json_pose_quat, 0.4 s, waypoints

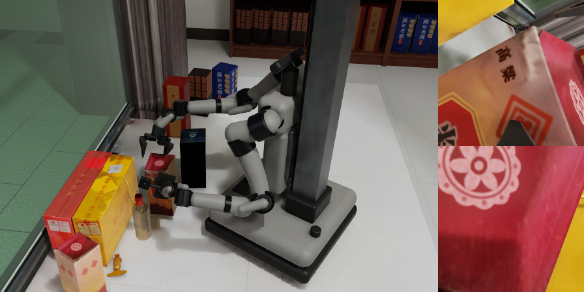R 524 221 293, -7 46 -89, 55 76 35, 90. L 434 298 269, 89 -41 -18, -6 -51 86, 0. Base. Camera -604 1260 1379, 49 -66 -56, -80 -60 0
{"right": {"position": [0.524, 0.221, 0.293], "rotation": [0.099, -0.272, -0.933, -0.216], "gripper": 0.090}, "left": {"position": [0.434, 0.298, 0.269], "rotation": [0.434, 0.731, 0.235, 0.471], "gripper": 0.000}, "base": [0.000, 0.000, 0.000]}

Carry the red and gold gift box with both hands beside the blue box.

{"right": {"position": [0.513, 0.190, 0.305], "rotation": [0.085, -0.330, -0.913, -0.226]}, "left": {"position": [0.428, 0.276, 0.273], "rotation": [0.461, 0.746, 0.192, 0.441]}}
